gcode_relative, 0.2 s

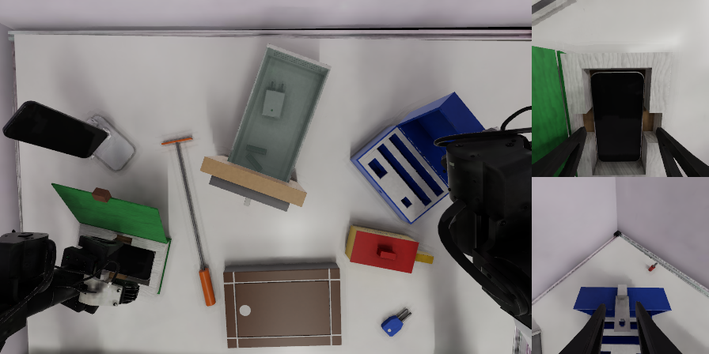R 549 -309 195, 51 -56 -65, -74 -67 0, 40. L 305 340 44, -8 -25 -97, -97 25 1, 88. Camera 537 8 599, -8 2 -100, 0 -100 -2

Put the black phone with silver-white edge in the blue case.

T1 G91 G1 X0.0 Y0.0 Z0.0 A0.0 B0.0 C0.0 S39.8
T2 G91 G1 X-0.4 Y0.2 Z-7.1 A-0.1 B0.1 C0.0 S88.2
